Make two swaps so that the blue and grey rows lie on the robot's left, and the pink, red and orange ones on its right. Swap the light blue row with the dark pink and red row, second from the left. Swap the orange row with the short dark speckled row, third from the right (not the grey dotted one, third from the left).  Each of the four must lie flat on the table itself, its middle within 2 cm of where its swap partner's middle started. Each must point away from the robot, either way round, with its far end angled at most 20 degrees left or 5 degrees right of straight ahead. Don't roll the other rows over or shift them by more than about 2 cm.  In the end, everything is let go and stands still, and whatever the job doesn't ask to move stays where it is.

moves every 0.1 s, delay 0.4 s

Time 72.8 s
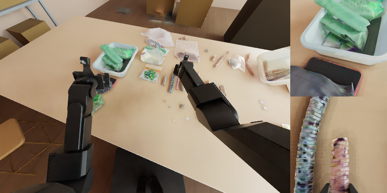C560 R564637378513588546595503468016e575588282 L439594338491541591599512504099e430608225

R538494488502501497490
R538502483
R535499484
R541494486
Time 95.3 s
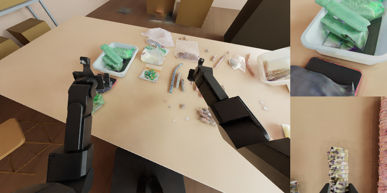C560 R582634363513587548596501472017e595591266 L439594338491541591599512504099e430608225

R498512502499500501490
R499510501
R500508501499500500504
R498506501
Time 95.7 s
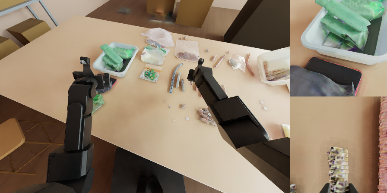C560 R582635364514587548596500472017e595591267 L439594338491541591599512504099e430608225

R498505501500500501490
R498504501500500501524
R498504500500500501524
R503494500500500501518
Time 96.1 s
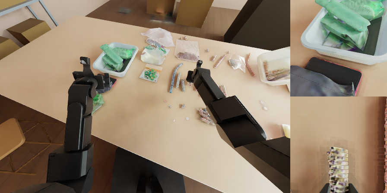C560 R582638365514587547596500472017e594591267 L439594338491541591599512504099e430608225

R507486499
R509476501
R511470502
R511469503
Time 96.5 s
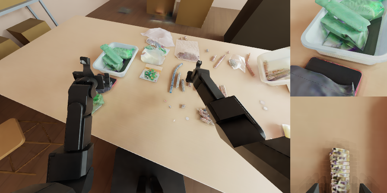C560 R582639365514587548596500472037e593591268 L439594338491541591599512504099e430608225

R508469503
R508467490506501497521
R509464479511501495521
R505465463511500495528
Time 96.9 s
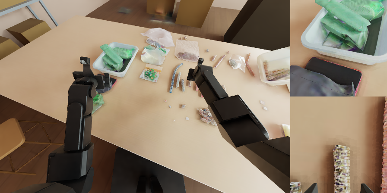C560 R582632364511588546596502473039e595591267 L439594338491541591599512504099e430608225

R502467454509501496519
R499462454510500496525
R498461454510499496516
R499474465507499498518
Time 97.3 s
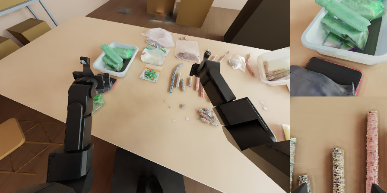C560 R583619360515583554596501471062e599591263 L439594338491541591599512504099e430608225

R501485479504499499511
R504491488502500498506
R506491490502501497500
R506495489
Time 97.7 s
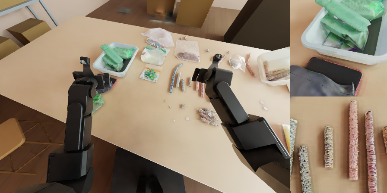C560 R582608342519576562595501470091e605593249 L439594338491541591599512504099e430608225

R505496490501500498500
R506496491
R506496490
R506496493501501498500
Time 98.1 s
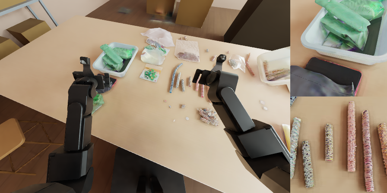C560 R581604338519574565595502470099e606594245 L439594338491541591599512504099e430608225

R506497495
R506499496e509494498
R506500497e509494498
R505500498
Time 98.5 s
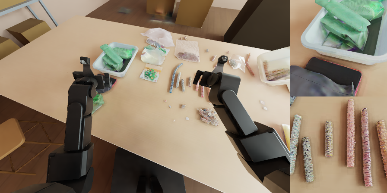C560 R581603335519573565595502470099e607594243 L439594338491541591599512504099e430608225

R502500498
R502500498
R502500499
hold
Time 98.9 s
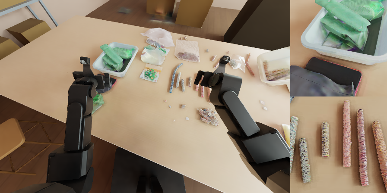C560 R582602334521573566595501469099e608593243 L439594338491541591599512504099e430608225

hold
hold
hold
hold
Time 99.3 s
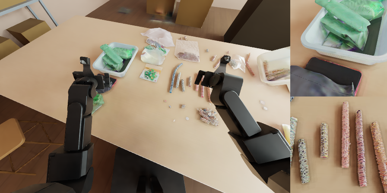C560 R582602334521572566595500469099e609593243 L439594338491541591599512504099e430608225

hold
hold
hold
hold
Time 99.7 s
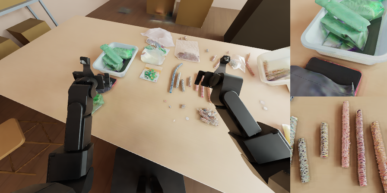C560 R582602334521572566595500469099e609592243 L439594338491541591599512504099e430608225

hold
hold
hold
hold
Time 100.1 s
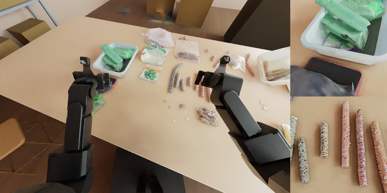C560 R582602334521572566595500469099e609592243 L439594338491541591599512504099e430608225

hold
hold
hold
hold
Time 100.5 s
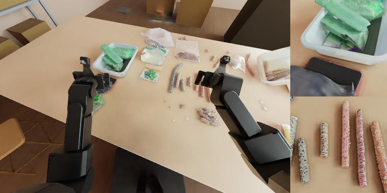C560 R582602334521572566595500469099e609592243 L439594338491541591599512504099e430608225

done
